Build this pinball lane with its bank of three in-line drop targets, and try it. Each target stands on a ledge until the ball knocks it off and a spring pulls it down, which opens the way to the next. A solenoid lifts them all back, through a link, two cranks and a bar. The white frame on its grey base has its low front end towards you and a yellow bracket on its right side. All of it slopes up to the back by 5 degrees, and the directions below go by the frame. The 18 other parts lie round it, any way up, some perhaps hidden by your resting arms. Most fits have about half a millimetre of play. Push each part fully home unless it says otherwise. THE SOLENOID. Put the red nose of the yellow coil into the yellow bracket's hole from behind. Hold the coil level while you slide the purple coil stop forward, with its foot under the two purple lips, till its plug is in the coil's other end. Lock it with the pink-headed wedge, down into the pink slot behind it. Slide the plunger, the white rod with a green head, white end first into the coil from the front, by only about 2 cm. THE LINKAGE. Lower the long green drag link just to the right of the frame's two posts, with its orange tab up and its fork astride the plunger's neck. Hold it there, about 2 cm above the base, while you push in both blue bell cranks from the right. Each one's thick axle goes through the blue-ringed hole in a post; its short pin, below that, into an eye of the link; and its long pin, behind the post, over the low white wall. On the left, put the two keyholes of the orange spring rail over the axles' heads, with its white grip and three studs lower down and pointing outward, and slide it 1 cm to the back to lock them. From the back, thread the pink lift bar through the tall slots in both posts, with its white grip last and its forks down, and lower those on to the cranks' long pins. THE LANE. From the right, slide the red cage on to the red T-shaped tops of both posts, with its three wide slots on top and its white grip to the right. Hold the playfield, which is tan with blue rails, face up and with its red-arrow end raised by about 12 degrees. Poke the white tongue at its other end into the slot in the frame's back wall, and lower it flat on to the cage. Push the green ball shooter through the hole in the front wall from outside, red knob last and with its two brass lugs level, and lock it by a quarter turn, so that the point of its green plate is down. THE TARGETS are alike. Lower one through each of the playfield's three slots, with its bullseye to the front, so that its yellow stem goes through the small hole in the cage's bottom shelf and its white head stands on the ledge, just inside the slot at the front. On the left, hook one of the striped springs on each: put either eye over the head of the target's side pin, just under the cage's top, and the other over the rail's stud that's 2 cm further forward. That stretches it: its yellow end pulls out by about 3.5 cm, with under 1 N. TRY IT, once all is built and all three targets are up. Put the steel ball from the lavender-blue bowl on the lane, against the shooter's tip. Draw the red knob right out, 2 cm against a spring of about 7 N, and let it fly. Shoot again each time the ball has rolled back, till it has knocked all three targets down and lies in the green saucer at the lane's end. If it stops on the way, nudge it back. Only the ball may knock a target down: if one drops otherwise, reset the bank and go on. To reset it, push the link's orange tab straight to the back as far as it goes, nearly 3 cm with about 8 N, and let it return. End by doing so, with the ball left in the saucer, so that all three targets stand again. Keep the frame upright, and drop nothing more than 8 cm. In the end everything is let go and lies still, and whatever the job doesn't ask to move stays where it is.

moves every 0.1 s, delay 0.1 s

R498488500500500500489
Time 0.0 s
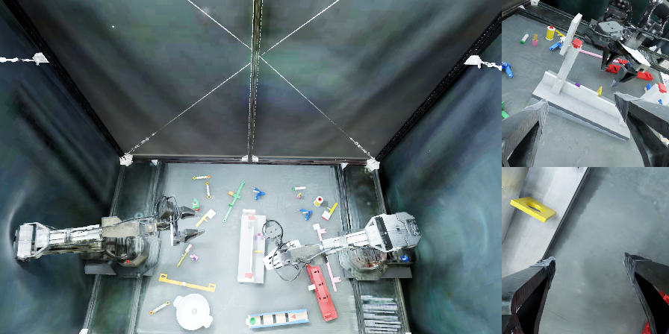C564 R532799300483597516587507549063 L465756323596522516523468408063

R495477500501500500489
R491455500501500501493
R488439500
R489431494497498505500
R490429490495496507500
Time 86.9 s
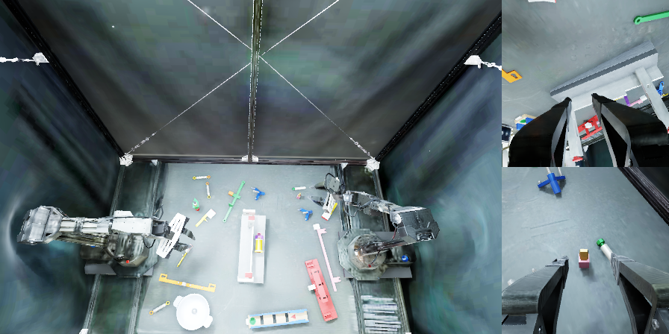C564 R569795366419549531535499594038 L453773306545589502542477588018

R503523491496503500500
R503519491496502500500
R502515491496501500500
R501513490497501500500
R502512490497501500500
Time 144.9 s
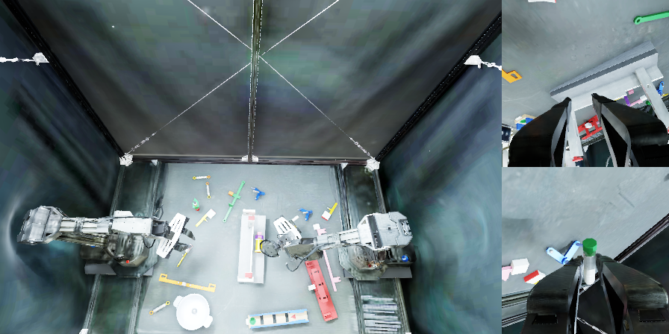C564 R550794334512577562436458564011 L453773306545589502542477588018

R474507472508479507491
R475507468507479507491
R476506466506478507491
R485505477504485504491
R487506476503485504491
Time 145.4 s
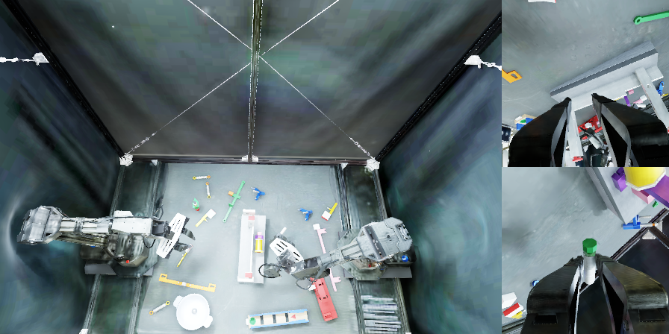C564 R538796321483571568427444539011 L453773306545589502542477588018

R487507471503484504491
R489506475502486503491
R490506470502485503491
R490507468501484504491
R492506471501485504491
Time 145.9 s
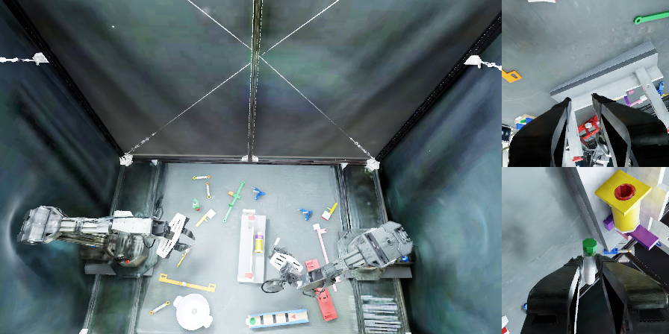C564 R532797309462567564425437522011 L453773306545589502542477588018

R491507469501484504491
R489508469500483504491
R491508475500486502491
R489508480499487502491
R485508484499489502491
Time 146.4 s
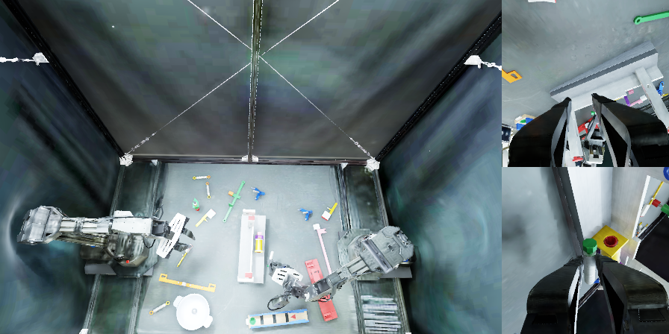C564 R527799297446565554426433508011 L453773306545589502542477588018

R488507487499491501491
R488506493499493501491
R486505496499494501491
R485504498499495501491
R488503501499497501491
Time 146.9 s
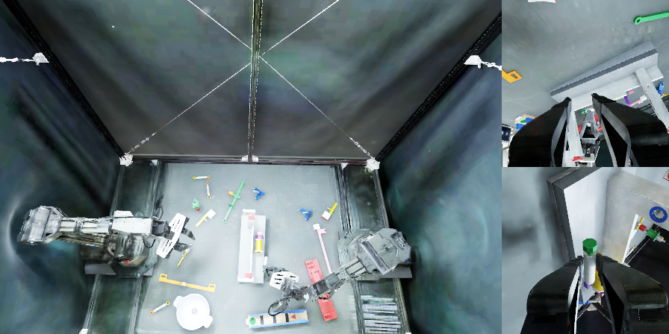C564 R521802293439565545427432500011 L453773306545589502542477588018

R489502500499497501491
R490501500499497501491
R490501500
R490501501499498501491
R489501500
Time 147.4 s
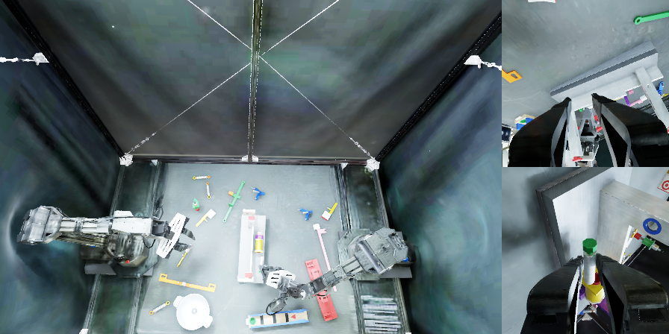C564 R518802293437565542427431498011 L453773306545589502542477588018

R491501500499498501491
R494501501
R496501501
R497501501
R498501501
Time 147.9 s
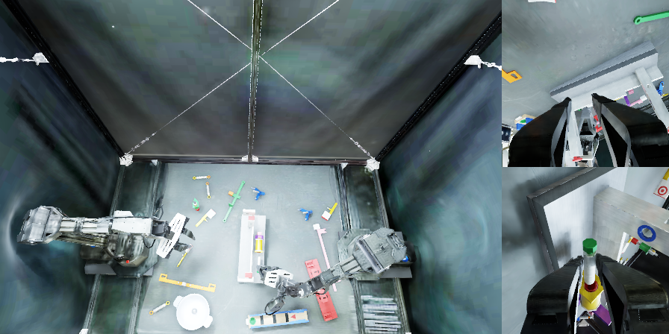C564 R516803293435565540428431497011 L453773306545589502542477588018

R498500501
R498500501
R498500501
R498500501
R498500501
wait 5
R500499502497498500491
R500498504496496499491
R502498507496497499491
R504497509
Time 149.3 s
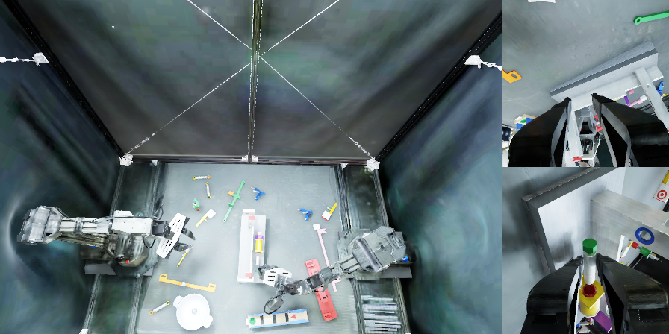C564 R514803293435567536428431498011 L453773306545589502542477588018

R505497508
R505498506
R504498503
R504499502
R504499502
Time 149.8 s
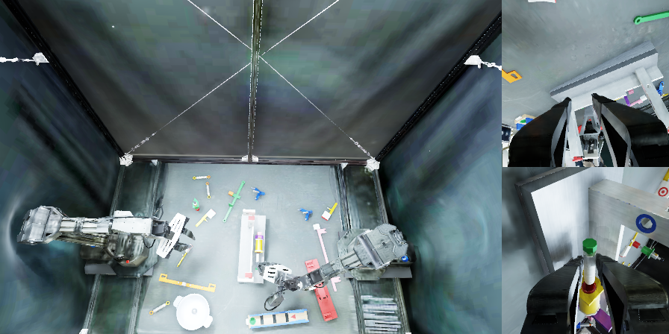C564 R514803296435567535428431498011 L453773306545589502542477588018

R504499502
R504499502
R504499502
R504499502
R504499502
R503500501
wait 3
R501499502
R501499504
R501499506
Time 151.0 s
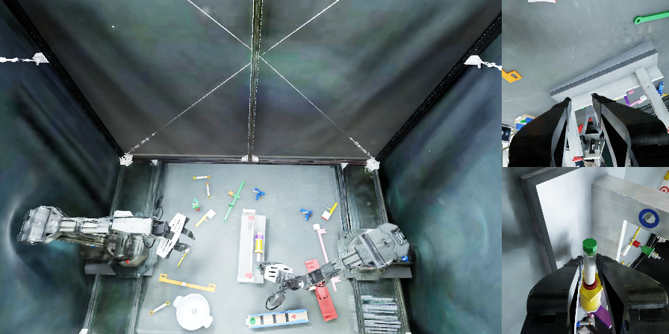C564 R515802296435567535428431497011 L453773306545589502542477588018

R501500507
R500500504
R500500502
hold
hold
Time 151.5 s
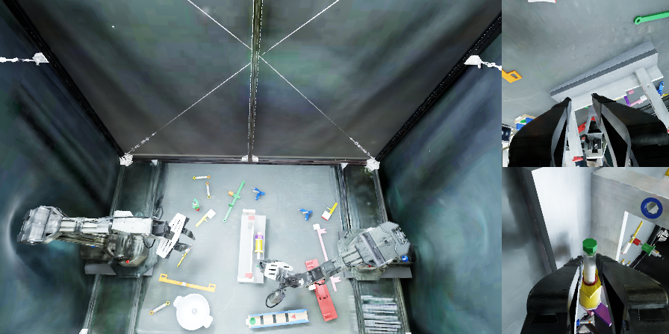C564 R515802298435567535427431497011 L453773306545589502542477588018

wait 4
R501500503
R500499506
R500499508
R501500509
R500500506
R500500505
R500500506
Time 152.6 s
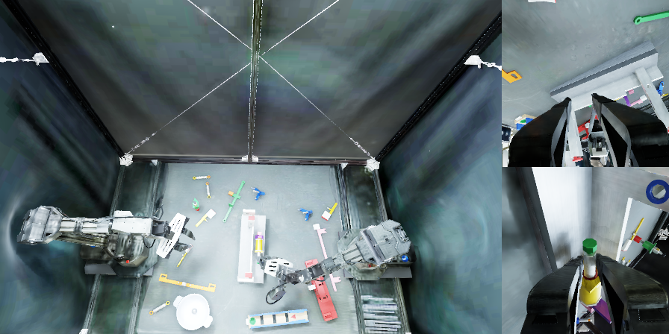C564 R516802301435567535427431497011 L453773306545589502542477588018

R501500506
R501500503
hold
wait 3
R500500500499501501514
R500500500500500500512
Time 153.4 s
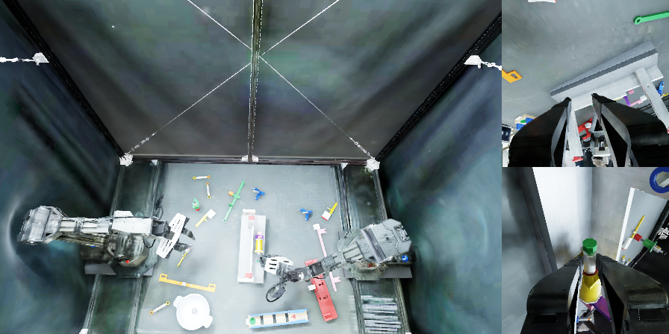C564 R516802303435567535427431497011 L453773306545589502542477588018

R500501500500500500509
hold
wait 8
R503496498
R507494496
R512487493
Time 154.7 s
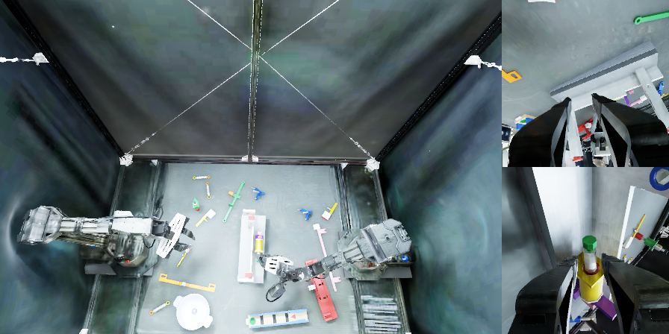C564 R516801303435567535428431499021 L453773306545589502542477588018

R515483489
R516481487
R516483488
R511490492
R505495495
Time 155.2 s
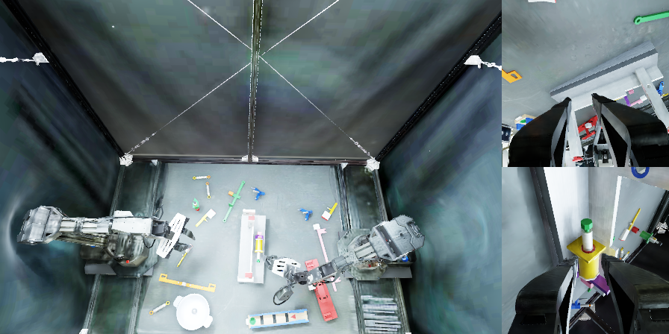C564 R522795300435567535428431499021 L453773306545589502542477588018

R501499496
R501499497
R500499497
R500499497
R500499497
R500499497
R500499497
R500499497
R500499497
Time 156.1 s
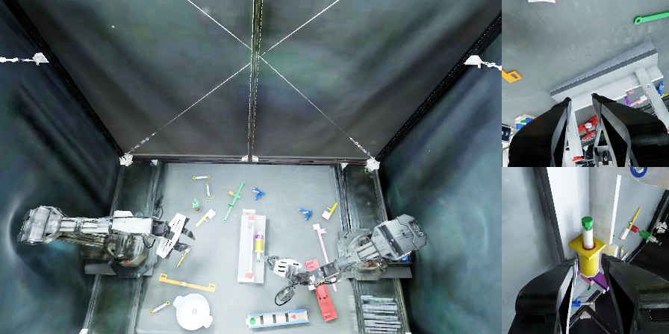C564 R523794300435567535428431498021 L453773306545589502542477588018

hold
hold
hold
hold
L505499505502501499520
L509498511505502497520
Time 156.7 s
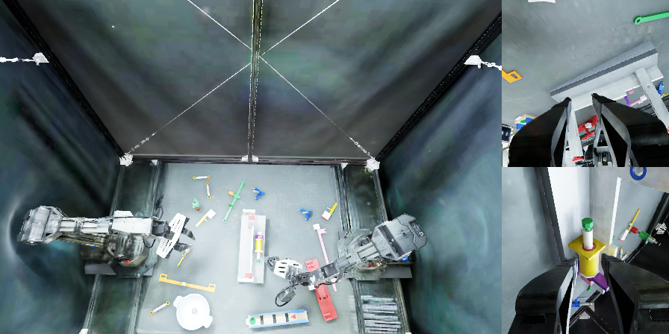C564 R523794299435567535428431498021 L453773306545589502543476587026

L517495520510504495512
L522492528514504494500
L526489533517505493500
L527487535519506493500
L520489527514505495500
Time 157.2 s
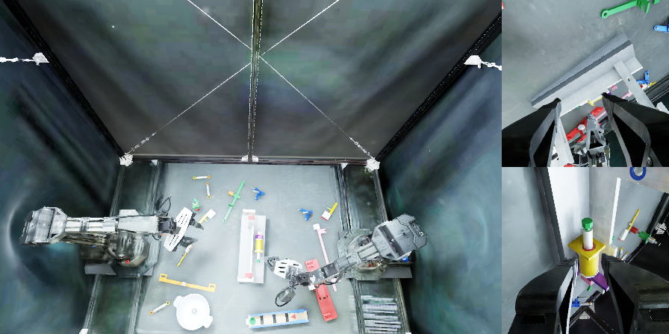C564 R523794299435567535428431498021 L462772317552584516547457577038

L520488527514506495500
L523486531517507494500
L518488524513505495500
L518488525514506496500
L521486529517507496500
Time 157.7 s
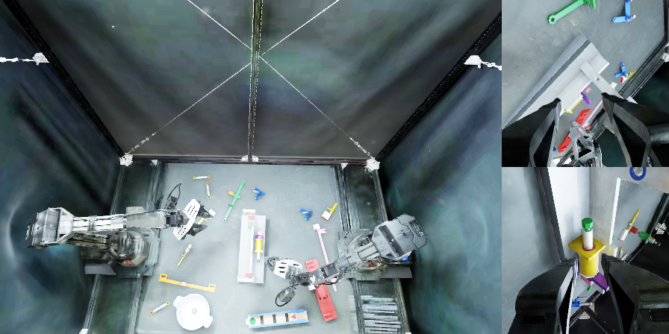C564 R523794299435567535428431498021 L469770328558577527551441562038

L523484534520509496500
L523484534521510497500
L523483533521510497500
L522484532521511498500
L522484530521512498500
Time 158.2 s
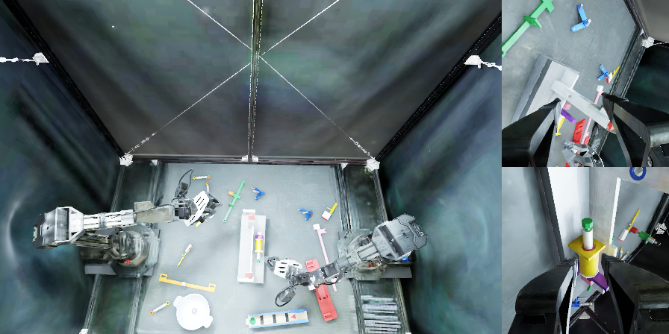C564 R523794299435567535428431498021 L478766341564566538557425534038

L521484530521512499500
L520485528521512499500
L519486527521512500500
L518487525521512501500
L517487525521513501500
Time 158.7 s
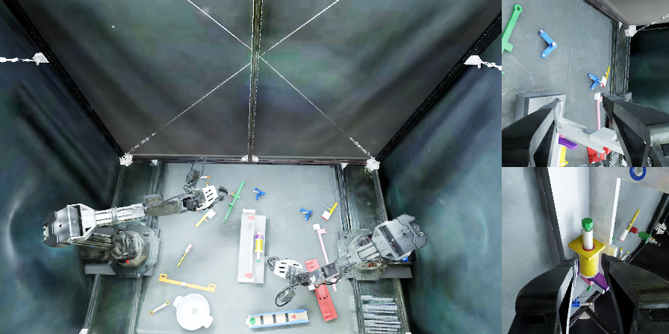C564 R523794299435567535428431498021 L485764352570556543561421504038

L516488523520513501500
L515489523520513502500
L515490521520514502500
L514492520520514503500
L513494519519514503500
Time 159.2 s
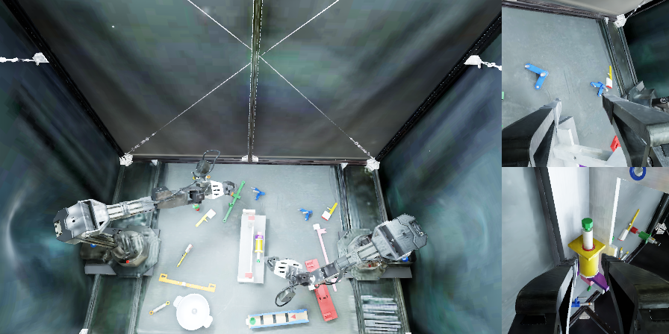C564 R523794299435567535428431498021 L492764363577548542562429467038

L512494518519515503500
L511496517519515503500
L510497516518515503500
L509499515517515503500
L507499515517515503500
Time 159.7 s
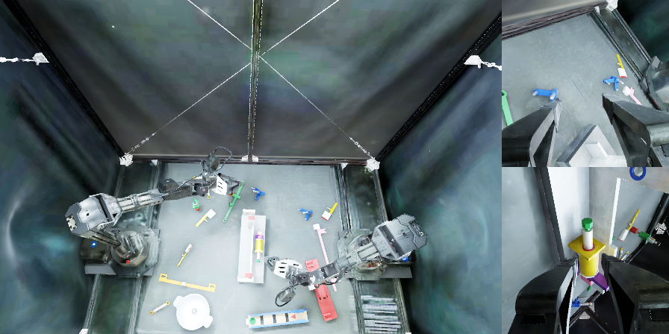C564 R523794299435567535428431498021 L496766369582545536557444439038

L505502514516516504500
L504503513516516504500
L503504512516517504500
L502506511515517504500
L499508511514517504500
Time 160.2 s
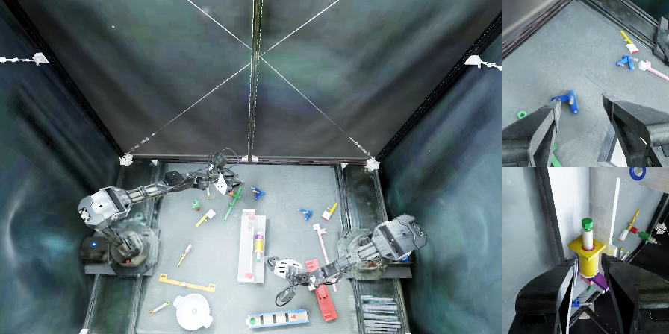C564 R523794299435567535428431498021 L498773373586546524542465417038

L497509510514518504500
L495511509513518504500
L494512508513518504500
L491513507512519504500
L489514507511519504500
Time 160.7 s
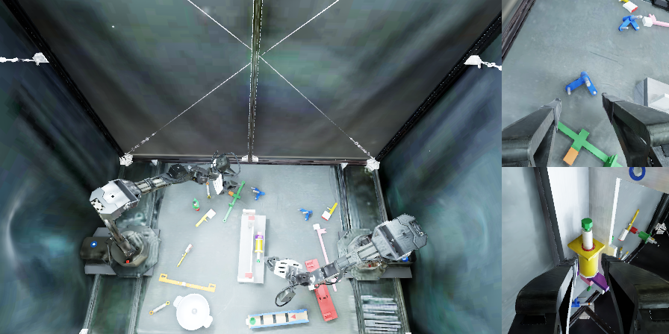C564 R523794299435567535428431498021 L496782376586551508519483403038

L485516506510520504500
L483516505509520504500
L480517503508520503500
L479517503507520503500
L486507503505513501500
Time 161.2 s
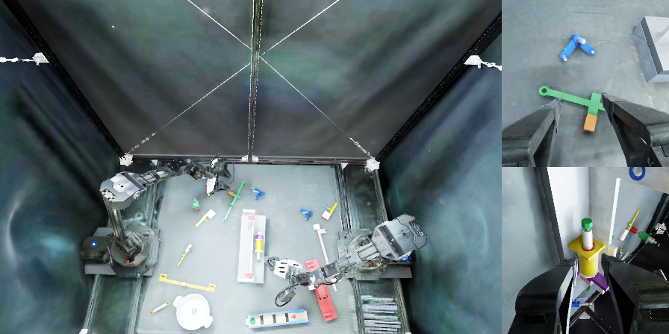C564 R523794299435567535428431498021 L489794376580559487488495401038

L487504503504511501500
L488503502504511500500
L487504503504511500500
L492499504503506499500
L494497503502505499500
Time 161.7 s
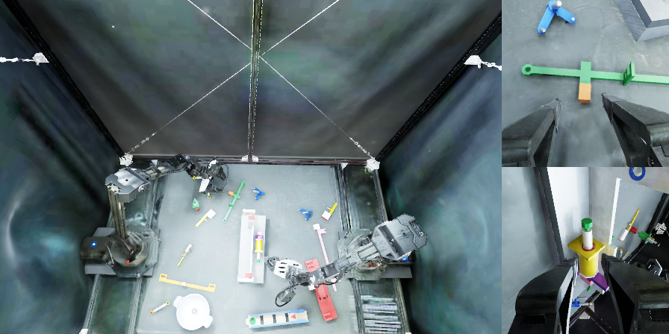C564 R523794299435567535428431498021 L483801375574562475470497405038

L494496503502505499500
L494496503502505499500
L494496504503504498500
L497494505503502498500
L497494505502502498500
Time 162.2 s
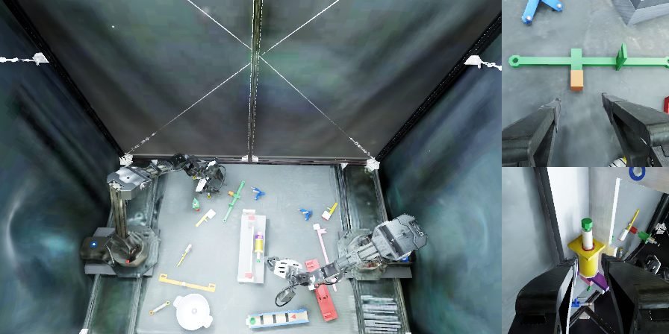C564 R523794299435567535428431498021 L480804374571563469463497407038

L496495504502503499500
L496495504502503499500
L497494504502502498500
L499492504502501498500
L501490505502500498500
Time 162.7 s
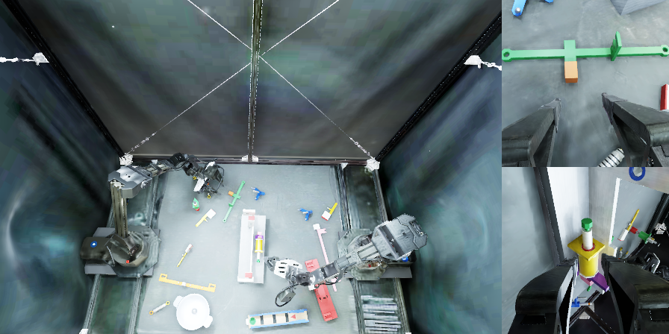C564 R523794299435567535428431498021 L478805374569564466459497409038

L502490505502499498500
L502490505502499498500
L502490505502499498500
L502490505502499498500
L502490505502499498500
L502490505502499498500
L502490505502499498500
L502490505502499498500
L502490505502499498500
L502491504
L501492503
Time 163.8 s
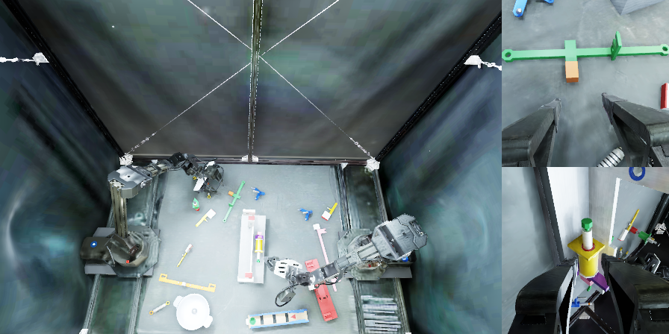C564 R523794299435567535428431498021 L478804374570563467459498409038

L501495502
L501496502
L501496501
L501496501
L500497501
L501497500
L501497500
L501497501
L501496501
L501497500
L501497500
L501497500
L501497500
L501497500
L501497500
L508503499500500498500
L514508497500500496500
L512509497
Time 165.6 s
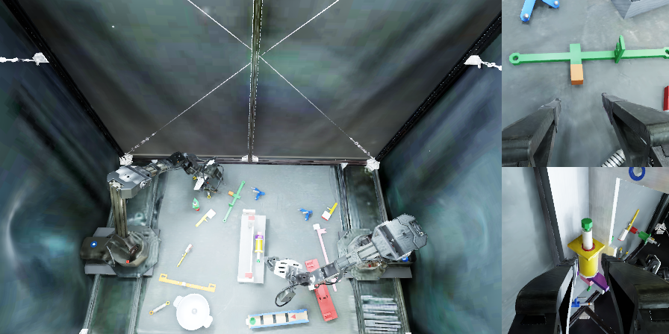C564 R523794299435567535428431498021 L479803376572562469460500408038

L513512494
L513513493499501499500
L512511493
L510510493
L509509494
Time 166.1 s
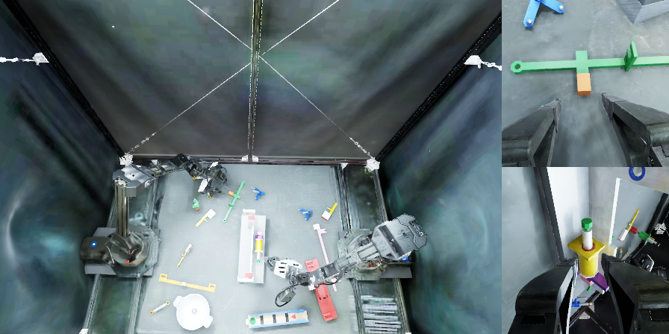C564 R523794299435567535428431498021 L483806375573560469460501408038

L509510493
L507509493
L507509493
L508508493
L507508494
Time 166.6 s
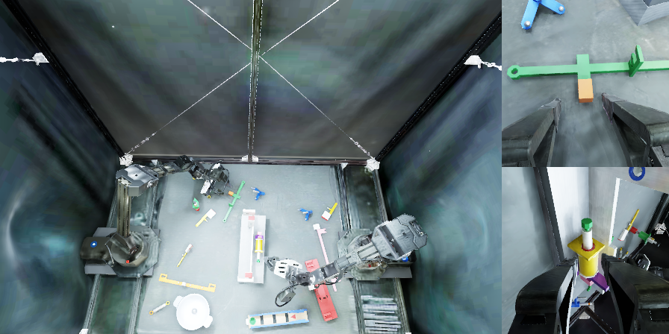C564 R523794299435567535428431498021 L486809374574560469460501408038

L505507494
L503505496
L502505495
L503504496
L502504496
L502504496
L502505495
L502505495
L502505495
L502505495
L502505495
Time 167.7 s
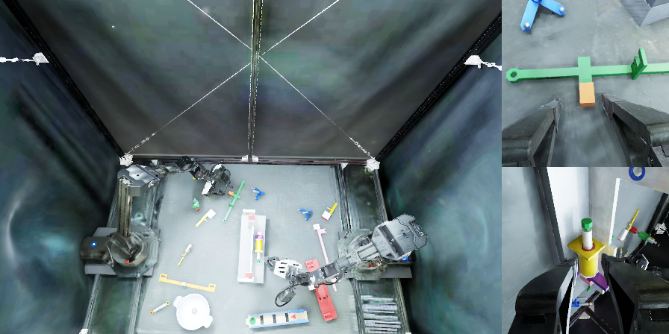C564 R523794299435567535428431498021 L487809373573560469460501408038

L502503496
L501501498
hold
L500500499500500500462
L500500499500500500462
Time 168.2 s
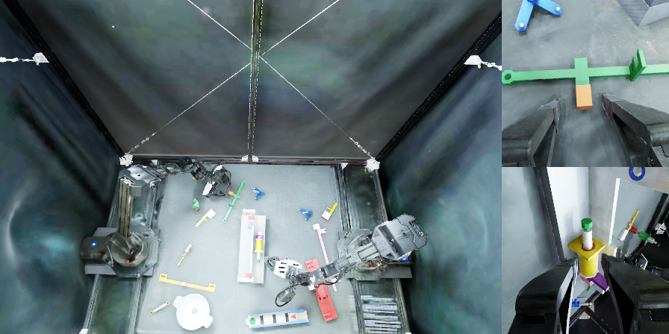C564 R523794299435567535428431498021 L487810373573560468459501409031

L500501499500500500476
L500500499500500500488
L500501499500500500488
L500501499500500500488
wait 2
L499501498
L499501498
L499501498
L499501498
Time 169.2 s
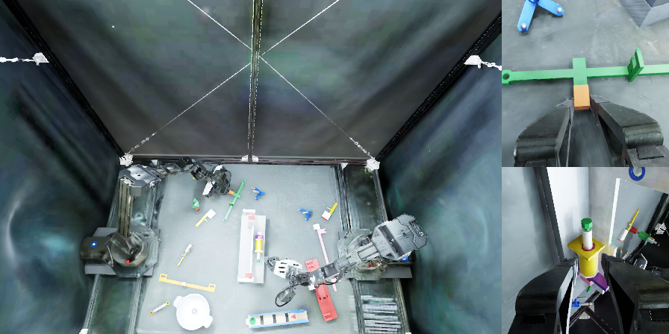C564 R523794299435567535428431498021 L487810373573560468460501409013

L499501498
L499501498
L499501498
L499501499
L499501498
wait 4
L500494499
L500487499
L500475499501501500490
L500464501503500499490
L498458502510500499490
L495456501515500499490
L493457500520499499490
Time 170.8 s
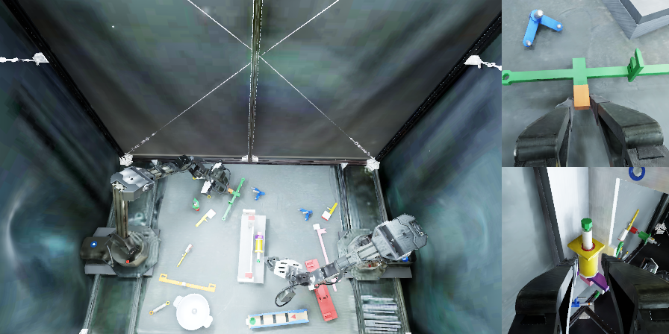C564 R523794299435567535428431498021 L486800372573562471459506409013

L491458500522498499490
L494461500523498498490
L498464500523499496490
L505467500522499495490
L509469501521497494490
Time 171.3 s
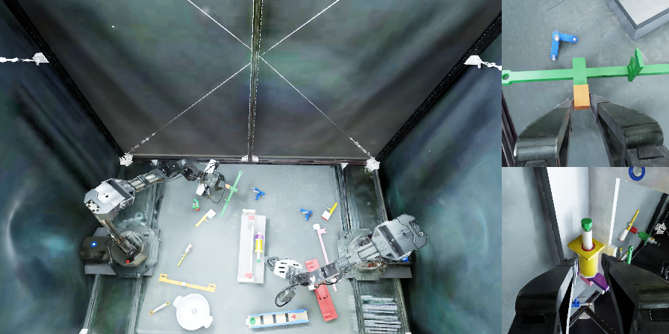C564 R523794299435567535428431498021 L484784371574566493459536416013

L513470500521497494490
L514471501521496494490
L514472500521495495490
L514472499521495495490
L512474497521494497490
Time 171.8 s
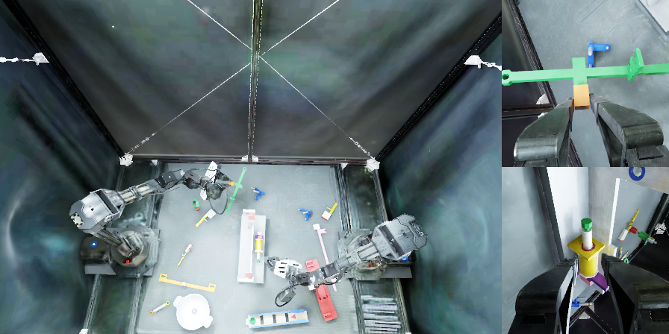C564 R523794299435567535428431498021 L490773370579560516465565433013

L509476497520492498490
L505480494520492501490
L500485492519491503490
L494491489517491507490
L490496486516491511490
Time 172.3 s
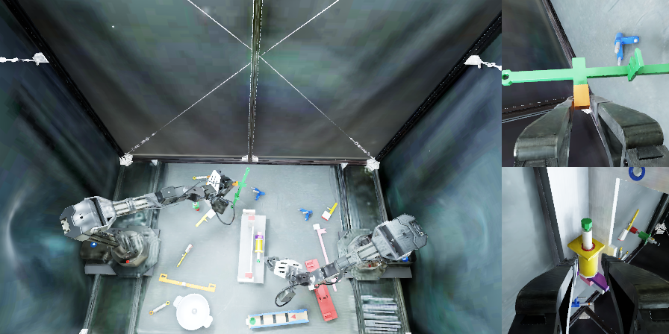C564 R523794299435567535428431498021 L493765365575552540467583455013

L484504483511491515490
L481509481508491516490
L479513480506493517490
L479515479506494519490
L478516478505496520490
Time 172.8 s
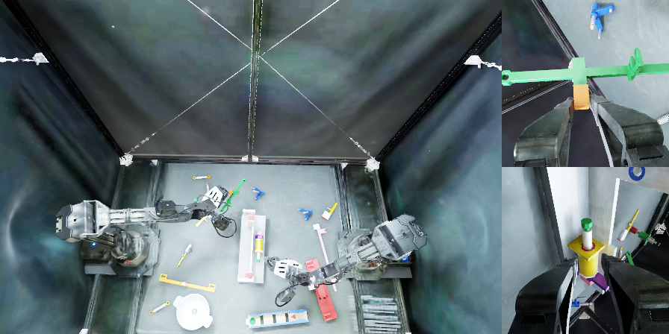C564 R523794299435567535428431498021 L485770355555561557447578468013

L479517477504497520490
L480518478503498521490
L481519478503499521490
L483519478503500521490
L486517478503500521490
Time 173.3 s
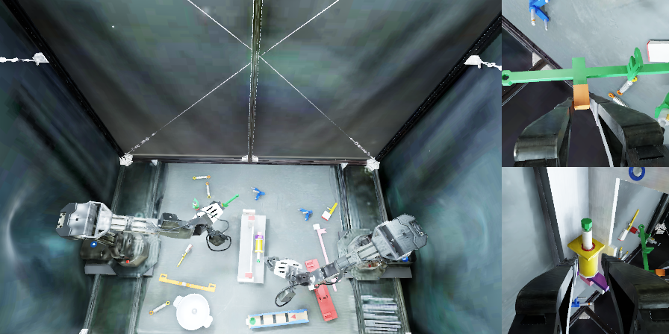C564 R523794299435567535428431498021 L477777345535572561426560471013

L489516478504501521490
L493515477505501520490
L498516477506502520490
L503516477507502519490
L504510486506501512490
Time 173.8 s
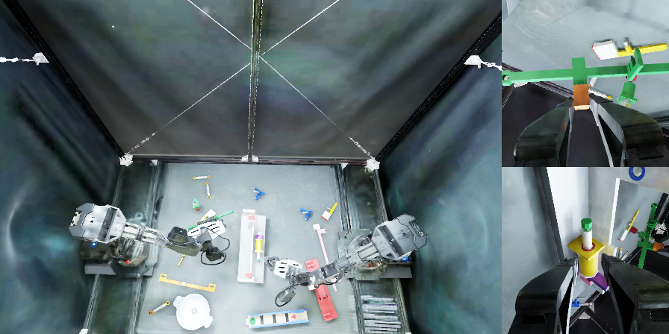C564 R523794299435567535428431498021 L471786334512576564409534477013

L505509488506501510490
L506509488506501510490
L505509487506501510490
L505507488505501508490
L505505491505500507490
